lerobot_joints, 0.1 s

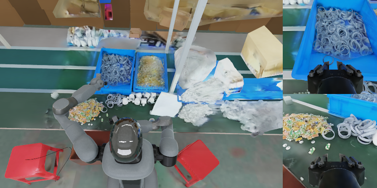R joints -18 83 -69 95 84 -16 61, 422 211 48, 61 41 -68, 56 -83 0, 36. L joints -20 -44 77 -70 -118 30 -28, 742 298 167, 62 -1 -79, -2 -100 0, 25. Camera -185 -48 1427, 54 -2 -84, 1 -100 2
{"right_j1.pos": -17.5, "right_j2.pos": 83.0, "right_j3.pos": -68.5, "right_j4.pos": 94.9, "right_j5.pos": 84.5, "right_j6.pos": -16.1, "right_j7.pos": 60.9, "right_grip.pos": 36, "left_j1.pos": -20.2, "left_j2.pos": -43.8, "left_j3.pos": 76.7, "left_j4.pos": -70.3, "left_j5.pos": -118.3, "left_j6.pos": 30.3, "left_j7.pos": -28.3, "left_grip.pos": 24}

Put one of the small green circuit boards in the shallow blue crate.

{"right_j1.pos": -20.0, "right_j2.pos": 84.5, "right_j3.pos": -66.8, "right_j4.pos": 92.7, "right_j5.pos": 82.3, "right_j6.pos": -16.7, "right_j7.pos": 61.0, "right_grip.pos": 31, "left_j1.pos": -20.2, "left_j2.pos": -43.8, "left_j3.pos": 76.7, "left_j4.pos": -70.3, "left_j5.pos": -118.3, "left_j6.pos": 30.3, "left_j7.pos": -28.3, "left_grip.pos": 26}
